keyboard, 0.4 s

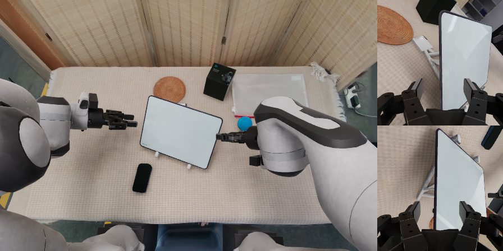R 119 706 244, -63 72 30, -78 -58 -25, 56. L -235 746 324, 87 48 13, 43 -59 -69, 57. Camera 867, -2 93 38, 100 2 0

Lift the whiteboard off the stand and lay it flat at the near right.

R> a15 f18 w7 k1 x7 L> d22 f11 w3 x8
